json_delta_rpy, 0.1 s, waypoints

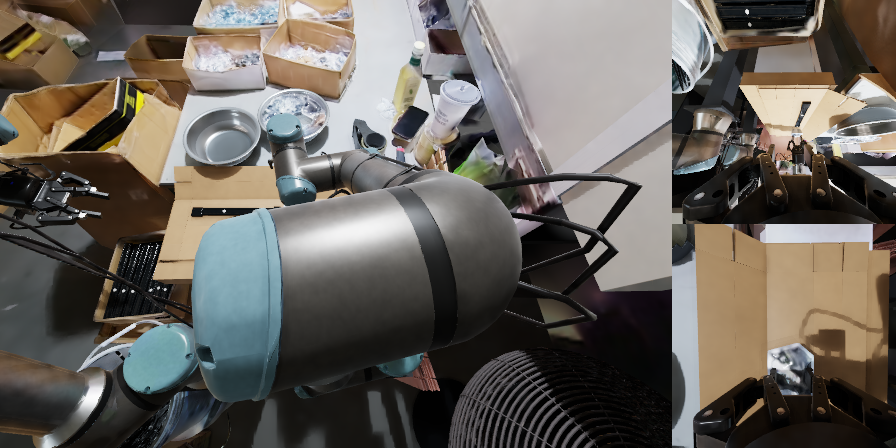R 414 -15 32, -1 0 -100, -100 4 1, 49. L 352 469 160, -3 -89 -45, 100 -4 0, 50. Camera -8 -88 754, 43 -5 -90, -5 -100 3

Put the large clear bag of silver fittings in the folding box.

{"right": {"position": {"x": -3.7, "y": 0.3, "z": 0.5}, "rotation": {"roll": 0.0, "pitch": -0.2, "yaw": 0.2}, "grip": 0.11}, "left": {"position": {"x": 0.3, "y": -0.3, "z": 0.2}, "rotation": {"roll": -0.1, "pitch": -0.1, "yaw": 0.1}}}
